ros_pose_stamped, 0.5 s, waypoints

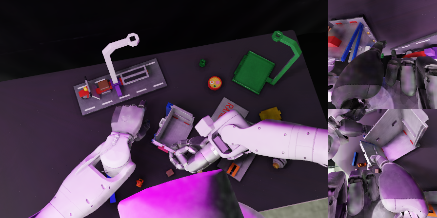R 335 -25 86, 53 72 -46, 82 -57 4, 1, tips -42 -90 193, -41 -95 192, -28 -77 98, -6 -78 91, 12 -85 82. L 469 31 51, 28 -31 -91, 96 1 29, 29, tips -47 78 196, -47 116 196, -26 79 99, -6 81 93, 13 87 83. Camera 172 34 1059, 29 -6 -96, -21 -98 0
right_pose: {position: {x: 0.3352, y: -0.0246, z: 0.0864}, orientation: {x: -0.751, y: -0.405, z: -0.471, w: 0.224}}
right_gripper: {position: 0.0006}
right_thumb: {thumb_x: -0.0415, thumb_y: -0.0896, thumb_z: 0.1932}
right_index: {index_x: -0.0414, index_y: -0.0951, index_z: 0.1921}
right_middle: {middle_x: -0.0280, middle_y: -0.0772, middle_z: 0.0981}
right_ring: {ring_x: -0.0064, ring_y: -0.0777, ring_z: 0.0915}
right_little: {little_x: 0.0123, little_y: -0.0848, little_z: 0.0818}
left_pose: {position: {x: 0.4692, y: 0.0313, z: 0.0511}, orientation: {x: 0.703, y: 0.679, z: -0.005, w: 0.213}}
left_gripper: {position: 0.0287}
left_thumb: {thumb_x: -0.0468, thumb_y: 0.0783, thumb_z: 0.1958}
left_index: {index_x: -0.0467, index_y: 0.1160, index_z: 0.1961}
left_middle: {middle_x: -0.0262, middle_y: 0.0791, middle_z: 0.0991}
left_ring: {ring_x: -0.0060, ring_y: 0.0813, ring_z: 0.0934}
left_little: {little_x: 0.0128, little_y: 0.0866, little_z: 0.0831}

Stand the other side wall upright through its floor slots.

right_pose: {position: {x: 0.3454, y: -0.0326, z: 0.0869}, orientation: {x: -0.764, y: -0.366, z: -0.447, w: 0.286}}
right_gripper: {position: 0.0000}
right_thumb: {thumb_x: -0.0420, thumb_y: -0.0888, thumb_z: 0.1937}
right_index: {index_x: -0.0416, index_y: -0.0957, index_z: 0.1925}
left_pose: {position: {x: 0.4693, y: 0.0310, z: 0.0512}, orientation: {x: 0.703, y: 0.679, z: -0.005, w: 0.213}}
left_gripper: {position: 0.0291}
